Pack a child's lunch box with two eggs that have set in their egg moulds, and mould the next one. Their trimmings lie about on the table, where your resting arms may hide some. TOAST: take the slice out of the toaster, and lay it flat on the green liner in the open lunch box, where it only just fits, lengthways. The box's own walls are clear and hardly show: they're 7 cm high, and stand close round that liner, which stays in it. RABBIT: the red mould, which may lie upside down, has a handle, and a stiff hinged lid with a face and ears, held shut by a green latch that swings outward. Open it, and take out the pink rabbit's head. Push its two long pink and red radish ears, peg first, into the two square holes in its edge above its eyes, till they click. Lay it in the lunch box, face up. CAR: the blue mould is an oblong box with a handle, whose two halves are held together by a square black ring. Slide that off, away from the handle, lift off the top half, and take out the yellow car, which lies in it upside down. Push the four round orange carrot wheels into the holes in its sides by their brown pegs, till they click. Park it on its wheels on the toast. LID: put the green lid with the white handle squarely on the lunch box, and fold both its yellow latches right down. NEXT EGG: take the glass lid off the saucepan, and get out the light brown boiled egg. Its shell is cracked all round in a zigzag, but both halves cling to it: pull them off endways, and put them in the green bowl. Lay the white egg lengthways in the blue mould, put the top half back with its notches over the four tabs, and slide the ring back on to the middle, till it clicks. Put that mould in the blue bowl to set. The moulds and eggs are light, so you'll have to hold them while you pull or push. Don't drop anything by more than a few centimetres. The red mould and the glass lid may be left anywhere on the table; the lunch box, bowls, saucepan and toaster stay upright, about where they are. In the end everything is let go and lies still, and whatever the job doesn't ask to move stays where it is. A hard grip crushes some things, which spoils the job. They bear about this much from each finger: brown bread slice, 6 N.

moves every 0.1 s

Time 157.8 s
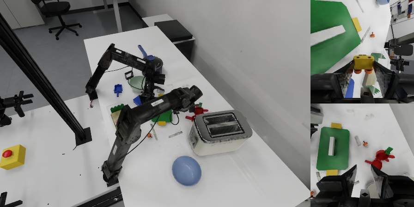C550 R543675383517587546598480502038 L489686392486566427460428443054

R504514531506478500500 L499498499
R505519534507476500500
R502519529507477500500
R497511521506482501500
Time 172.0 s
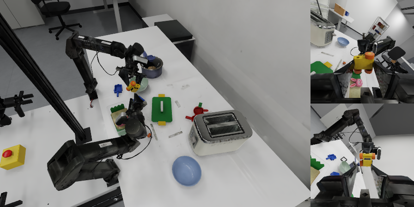C550 R476638376478481595556417496038 L477634385516525405420447472054

R505490498507505502500
R506493499504505502500
R506496499502504502500
R507497499502504501500
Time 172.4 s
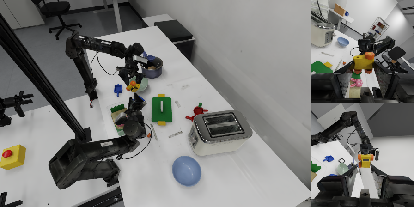C550 R476637376479477595557418493038 L477634385517525405420447472054

R507497499502504501500
R505498499501503501500
R503498500
hold
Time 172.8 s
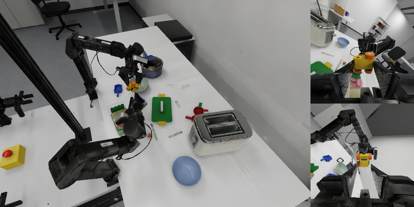C550 R477636376481476595557418491038 L477634385517525405420447472054

hold
hold
hold
R500498507500501500508
R499496512500501500508
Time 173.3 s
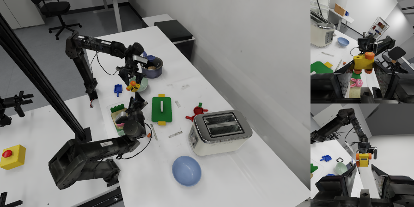C550 R477636377482476595558419491043 L477634385517525405420447472054

R500496514499501500505
R500497512
R500499507
R499499506
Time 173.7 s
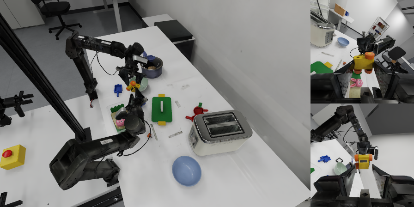C550 R477635381483477596558419491045 L477634385517525405420447472054

R498498506
R498497508
R498497508
R499497507
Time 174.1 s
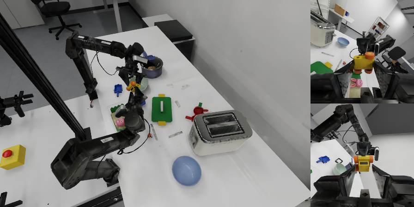C550 R477634384483477596558419491045 L477634385517525405420447472054

R499498504
hold
hold
hold
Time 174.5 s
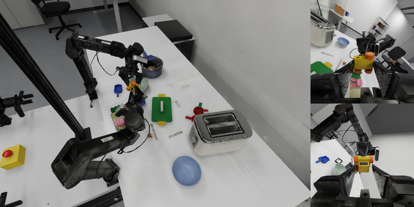C550 R477634384483477596558419491045 L477634385517525405420447472054

R499499500501500498460
R499500500501500499460
R500499500501500499468
R500499500500500499472
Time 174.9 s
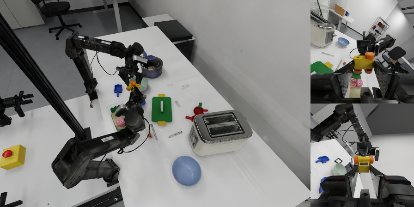C550 R477634384483477596558419491029 L477634386517525405420447472054

R500499500500500499472
R500500500500500500472
hold
hold
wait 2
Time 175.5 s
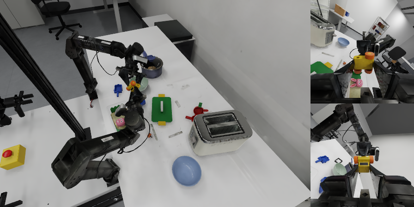C550 R477634384483477596557419491029 L477634385517525405420447472054

L500501500500500500514
L500500500500500500514
L500500500500500500512
hold
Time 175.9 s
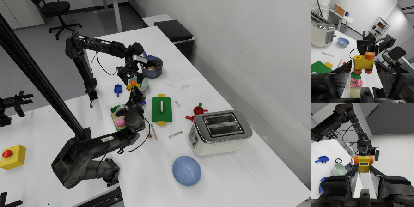C550 R477634384483477596557419491029 L477634385517525405420447472066

hold
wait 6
R506489492500504500490 L498498512
R512478483500509500490 L496495523
R515474481500511500490 L495494527
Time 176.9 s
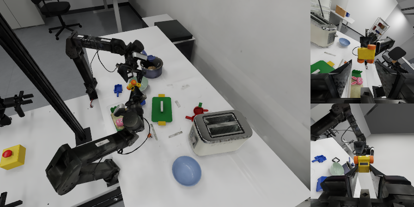C550 R479628380488476596556418486029 L477632391518525405420448471066

R517476482499510501490 L496502514504500501500
R518476481498508501490 L499511503508499502500
R516475480499507501490 L502515498511497502500
R514475480499506502490 L505520493514496501500
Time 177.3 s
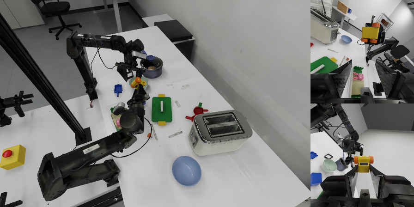C550 R485618373500476597553418480029 L476634392519533408421449466066

R514474480499506502490 L507524488515496501500
R514474480499505502490 L509526486515496502500
R513474480499505502490 L511529484515495502500
R513474480499506502490 L512531482515494502500
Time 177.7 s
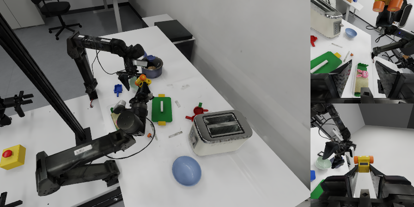C550 R491607365508476597552418475029 L478643386521550416423455454066

R513474480499506501490 L512532482514494501500
R513476480499507502490 L513534482514494502500
R513477481499508502490 L513534481514495502500
R513476481499509502490 L514535480515495501500
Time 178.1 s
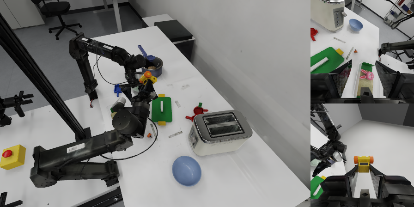C550 R497597357519476595549418470029 L481655378523564427426462444066

R508485488499506502490 L510522488510496500500
R503496496 L510521488509496500500
R501502500 L512525485511495500500
L513533479514495501500
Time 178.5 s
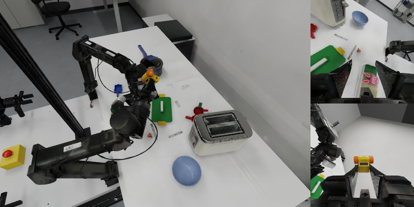C550 R498595355522477595549418469029 L484662373525571435428469438066

L509524488510496501500
L510523489510495500500
L511526485512495500500
L511532481514495501500
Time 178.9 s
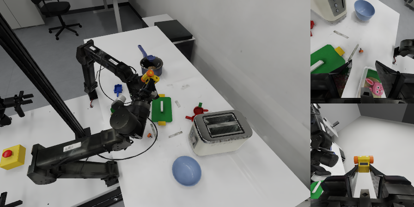C550 R498595355523477595549419469029 L488673365527581448431478431066

L509530484515495502500
L509525489514495502500
L506522492512496502500
L505520495510496501500
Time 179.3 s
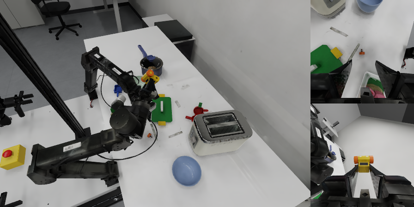C550 R498595355523477595549419469029 L490681359527588461434488426066

L503514498508497501500
L503512498508497501500
L503511499508497501500
L502513499509497501500
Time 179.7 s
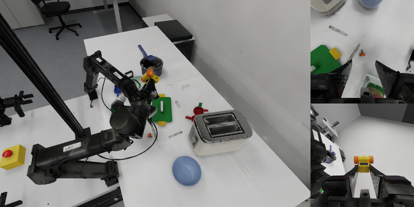C550 R498595355523477595549419469029 L491683357527590467435492424066

L502513500508497501500
L502512499508497501500
L502511499508497501500
L501510500507497501500
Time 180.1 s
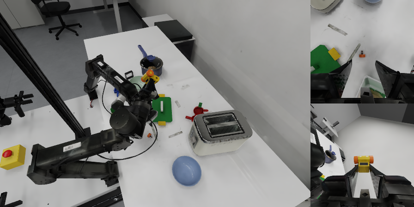C550 R498595355523477595549419469029 L492686355527593475437498422066

L500508503505498501500
L501506504504498501500
L501505504503499500500
L501506503
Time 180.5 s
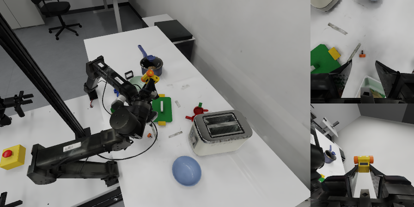C550 R498595355523477595549419469029 L492686355527594478438499422066

L501506503
L501504502
L500503501
hold
